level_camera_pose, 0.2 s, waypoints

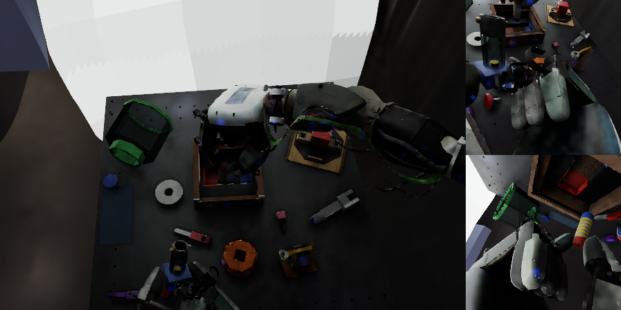R -15 583 315, -54 55 -64, 75 -2 -66, 14, tips 41 89 63, 42 49 70, 23 74 2, 36 73 -13, 47 71 -29. L -79 571 141, -41 34 85, 90 32 31, 32, tips 35 -100 77, 32 -40 80, 25 -73 17, 41 -70 5, 56 -67 -8. Camera 690, 0 86 50, 100 0 0
R496646329446555436575498434014t500500500i500500500m500500500r500500500l500500500 L480643285459534585590532531032t500500500i500500500m500500500r500500500l500500500

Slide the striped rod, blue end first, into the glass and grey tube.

R492634317451542424583497445000 L480643285459534585590532531000
